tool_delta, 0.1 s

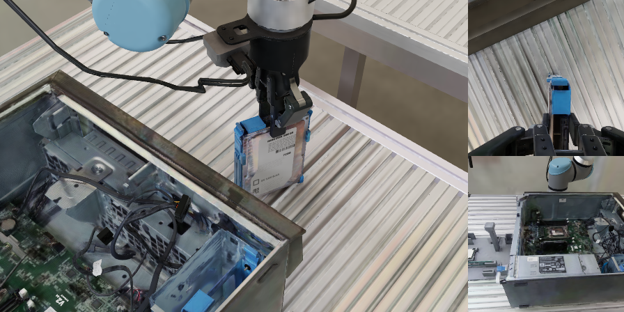R 52 586 595, 0 100 0, -45 0 90, 24. Camera 729, 0 74 67, 100 0 0

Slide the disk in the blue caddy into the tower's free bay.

R501501496500500500476
